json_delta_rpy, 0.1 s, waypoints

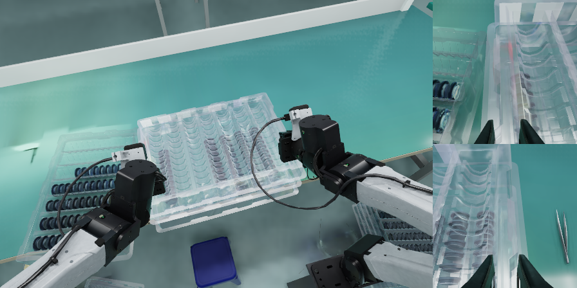R 346 -244 158, 85 1 -53, 1 -100 -1, 20. L 341 152 161, 86 1 -52, 1 -100 -1, 19. Camera 2 7 699, 56 -9 -82, -23 -97 -6

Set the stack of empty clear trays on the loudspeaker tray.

{"right": {"position": {"x": -1.9, "y": 0.5, "z": -16.8}, "rotation": {"roll": -0.4, "pitch": 1.1, "yaw": 0.3}, "grip": 0.00}, "left": {"position": {"x": -5.5, "y": 3.4, "z": -14.8}, "rotation": {"roll": 0.3, "pitch": 0.5, "yaw": 1.0}, "grip": 0.00}}
